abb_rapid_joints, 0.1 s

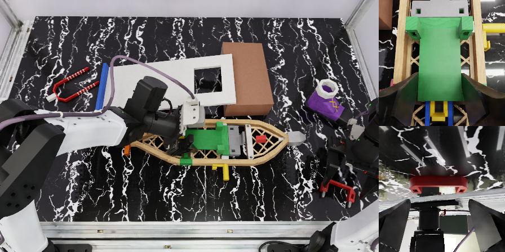R joints -29 108 65 -69 2 -7, 168 -409 38, -36 14 -92, -36 -93 0, 85. L joints -36 113 58 10 45 35, 298 -35 34, 0 -87 -50, -100 1 -1, 58. Camera -10 -11 724, 45 -1 -89, 0 -100 1
T_ROB_R: MoveAbsJ [-29.0,107.8,64.9,-69.3,2.1,-7.4], vmax, fine, tool0;
T_ROB_R: g_MoveTo 85.0;
T_ROB_L: MoveAbsJ [-36.3,112.8,58.0,10.3,44.8,34.8], vmax, fine, tool0;
T_ROB_L: g_MoveTo 58.1;

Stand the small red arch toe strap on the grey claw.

T_ROB_R: MoveAbsJ [-29.2,108.2,64.5,-68.6,2.1,-7.2], vmax, fine, tool0;
T_ROB_R: g_MoveTo 85.4;
T_ROB_L: g_MoveTo 44.3;
